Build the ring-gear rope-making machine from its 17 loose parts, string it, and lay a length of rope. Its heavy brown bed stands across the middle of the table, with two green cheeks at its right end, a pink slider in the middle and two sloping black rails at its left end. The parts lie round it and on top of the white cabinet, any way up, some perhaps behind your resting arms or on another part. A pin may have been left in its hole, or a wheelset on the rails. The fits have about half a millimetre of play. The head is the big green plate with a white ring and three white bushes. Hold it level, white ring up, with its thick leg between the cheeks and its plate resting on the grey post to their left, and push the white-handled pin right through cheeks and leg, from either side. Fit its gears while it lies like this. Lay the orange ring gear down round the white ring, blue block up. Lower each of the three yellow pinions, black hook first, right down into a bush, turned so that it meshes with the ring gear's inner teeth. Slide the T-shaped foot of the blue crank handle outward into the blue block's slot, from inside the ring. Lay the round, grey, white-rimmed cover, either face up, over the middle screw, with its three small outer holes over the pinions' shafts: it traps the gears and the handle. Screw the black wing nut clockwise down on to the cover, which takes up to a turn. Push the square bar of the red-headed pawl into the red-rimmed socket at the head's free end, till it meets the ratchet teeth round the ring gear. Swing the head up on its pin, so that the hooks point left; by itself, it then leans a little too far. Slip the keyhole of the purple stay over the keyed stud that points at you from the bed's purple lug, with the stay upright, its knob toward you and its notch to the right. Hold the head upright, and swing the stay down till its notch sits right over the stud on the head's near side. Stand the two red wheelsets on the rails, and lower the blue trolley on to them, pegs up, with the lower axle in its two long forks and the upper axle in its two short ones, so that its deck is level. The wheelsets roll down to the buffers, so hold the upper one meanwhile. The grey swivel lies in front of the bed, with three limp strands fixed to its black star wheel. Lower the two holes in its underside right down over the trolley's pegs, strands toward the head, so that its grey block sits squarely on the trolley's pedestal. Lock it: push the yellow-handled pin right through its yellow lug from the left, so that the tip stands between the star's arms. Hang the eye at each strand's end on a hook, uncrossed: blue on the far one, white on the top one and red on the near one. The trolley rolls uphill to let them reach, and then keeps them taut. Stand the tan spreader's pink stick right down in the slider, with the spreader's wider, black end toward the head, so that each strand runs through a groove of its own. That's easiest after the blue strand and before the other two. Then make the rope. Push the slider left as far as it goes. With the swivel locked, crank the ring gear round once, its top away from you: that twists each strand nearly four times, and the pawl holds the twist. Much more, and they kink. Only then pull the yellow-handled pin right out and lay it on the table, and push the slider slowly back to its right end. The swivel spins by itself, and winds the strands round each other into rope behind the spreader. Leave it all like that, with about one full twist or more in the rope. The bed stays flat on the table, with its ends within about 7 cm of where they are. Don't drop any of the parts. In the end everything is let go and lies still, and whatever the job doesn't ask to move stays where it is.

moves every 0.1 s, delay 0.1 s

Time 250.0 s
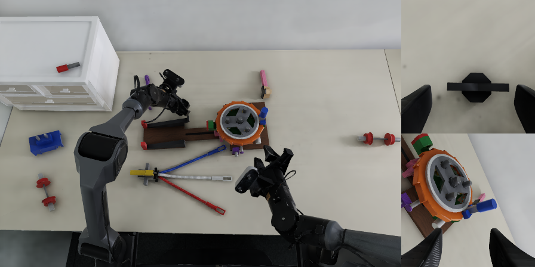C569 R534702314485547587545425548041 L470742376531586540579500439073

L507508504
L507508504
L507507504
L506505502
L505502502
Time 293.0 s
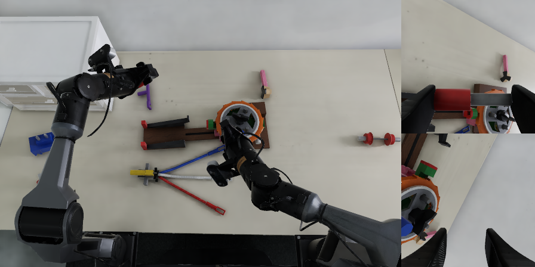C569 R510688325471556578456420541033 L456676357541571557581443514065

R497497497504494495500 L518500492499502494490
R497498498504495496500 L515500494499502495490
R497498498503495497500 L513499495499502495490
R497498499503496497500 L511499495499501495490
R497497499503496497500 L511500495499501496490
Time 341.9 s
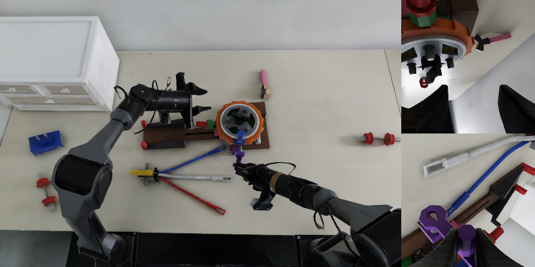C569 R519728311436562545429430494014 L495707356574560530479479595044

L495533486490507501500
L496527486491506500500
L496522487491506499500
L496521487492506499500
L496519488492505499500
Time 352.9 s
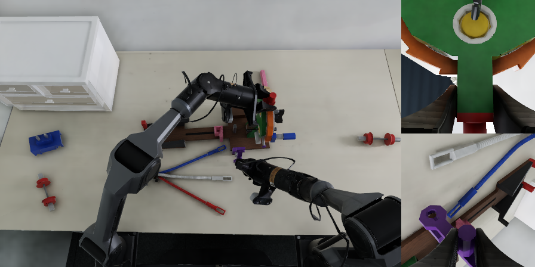C569 R520731316437563545428430496014 L543699351586550506494500600028

R497496503
R497496503
R497496503
R497496503
R498497502
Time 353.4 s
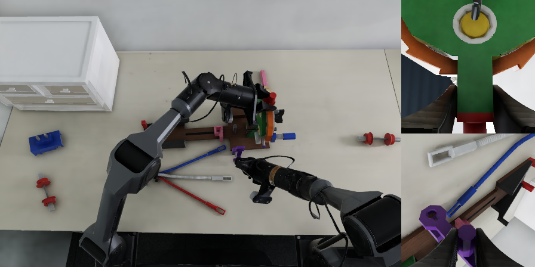C569 R520731316436563545428430496014 L543699351586550506494500600028

R499498501
hold
hold
R499499503
R499499505
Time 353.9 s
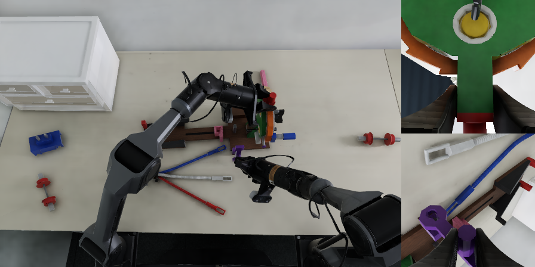C569 R519730317436562545429430495014 L543699351586550506494500600028

R499500506
R500501506
R500502505
R500501505
R500500504
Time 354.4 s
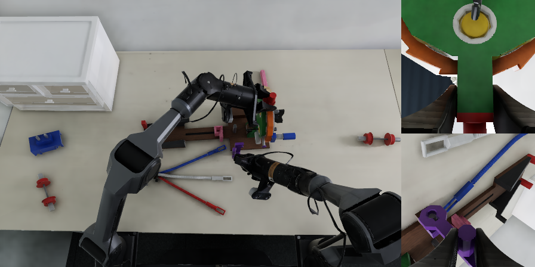C569 R519730319436562545429430495014 L543699351586550506494500600028

R500500502
hold
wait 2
R500500502
R500500504
R500500505
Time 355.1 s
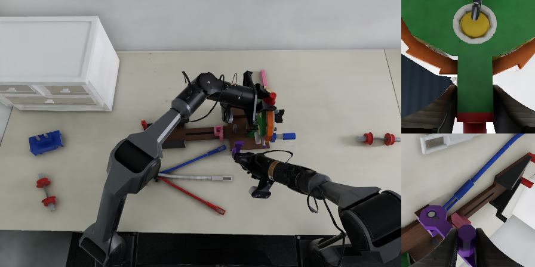C569 R519730320436562545429430495014 L543699351586550506494500600028

R500500505
R499500505
R499500505
R500500504
hold
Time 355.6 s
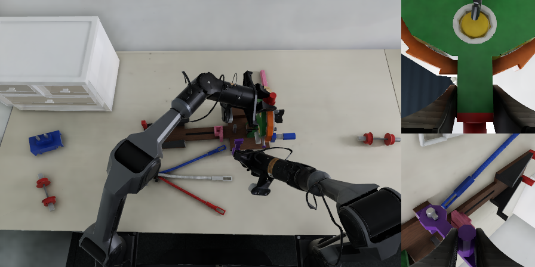C569 R519730322436562545429430495014 L543699351586550506494500600028

hold
hold
hold
R505501501500499503509
R511501500500499507500
R514502500500499508500
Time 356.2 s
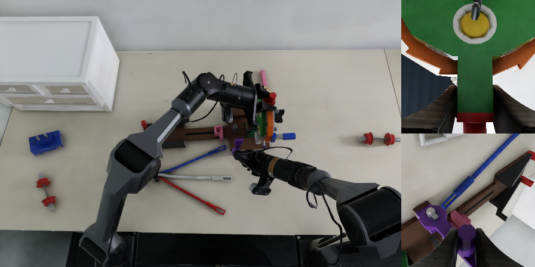C569 R519730322434561544430428494014 L543699351586550506494500600028

R515504501500500507500
R515505500500501505500
R512504500
R513506500500502502500
R513507500500502502500
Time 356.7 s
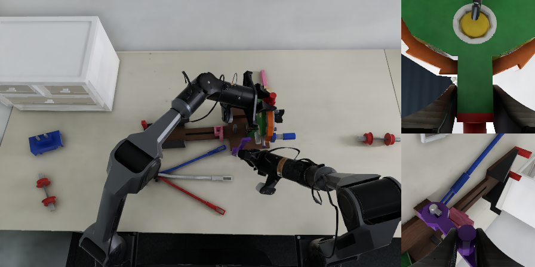C569 R522730323427553543439421493014 L543699351586550506494500600028

R514508500499502503500
R515509499499502502500
R513508499
R512508499499502498500
R510508499499503497500
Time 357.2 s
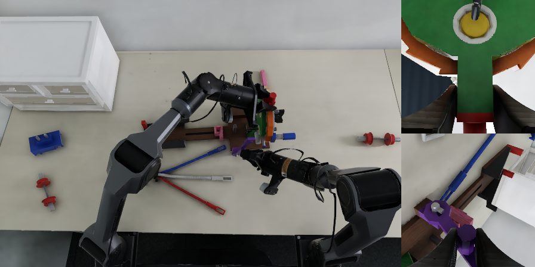C569 R524730323423547542445417492014 L543699351586550506494500600028

R510507499498503497500
R510507499498503497500
R510507499498503497500
R508507499499502497500
R505506498499501498500
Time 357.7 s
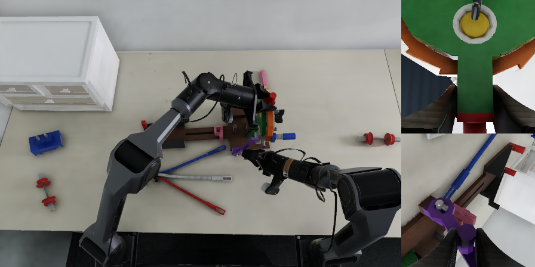C569 R525731323424548543444417493015 L543699351586550506494500600028

R503505498499501498509
R502504498
R501504498
R498501498
R496500498
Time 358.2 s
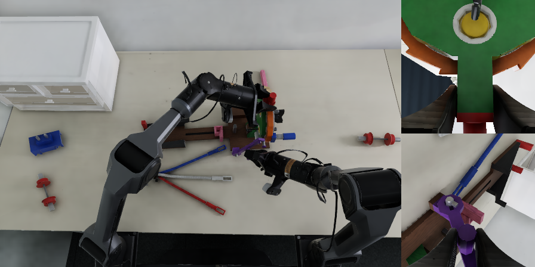C569 R527732323426550545442419495015 L543699351586550506494500600028

R496499498
R496499498
R497499499
R497499499
R497499499
R498499499
R498499499
R498499499
R498499499
R498499499
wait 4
L504500500
L506501500
L505500501
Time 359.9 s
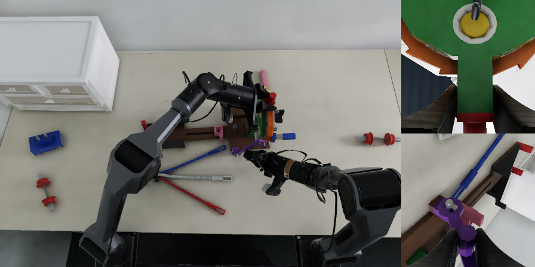C569 R527732323426550544442419495015 L543699351586550506494499600028

L504500502
L504500501
L504500501
L503500501
L503500501
L503500501
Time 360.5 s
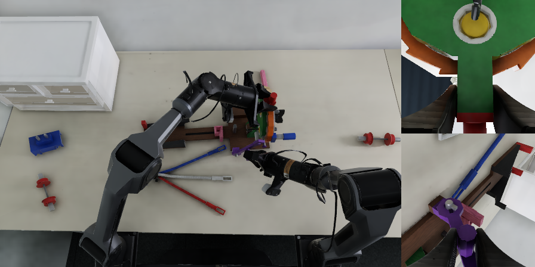C569 R526732323426550544442419494015 L544700351586551506494500600028

L503500501
L503500501
L502500501
L502500501
hold
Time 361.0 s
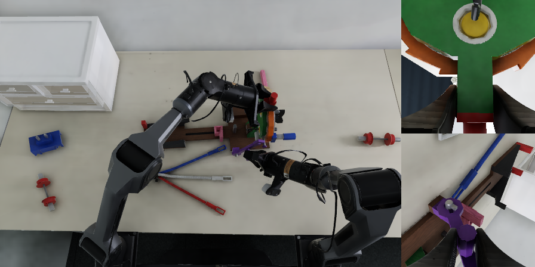C569 R526732323426550544442419494015 L544700351586551505494500600028

hold
R503501501500500502500
R505503501500500504500
R505504500500499504500
R506505500500499503500
R507506501500499503500
R507506501
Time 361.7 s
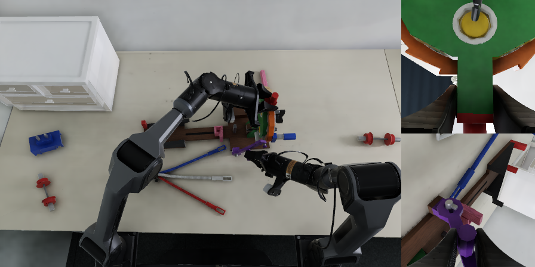C569 R527733323423546544447415495015 L544700351586550505494500600028

R506506500
R505505500
R504505500
R504505500
R504504500
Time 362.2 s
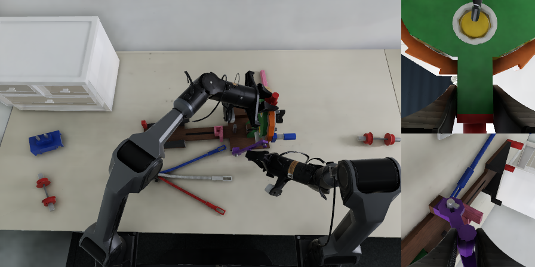C569 R528733323421543544449414495015 L545700351586550506494500600028

R503504500
R503503500
R502503500
R501503500
R501502500
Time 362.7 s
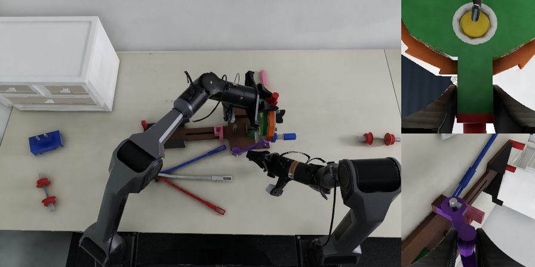C569 R529734323422544544449414494015 L545700351586550506494500600028

R501502500
R501502500
R501502500
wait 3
R502502500
R503503501
R502503501
R502503500
R502502500
R502502500
R502503500
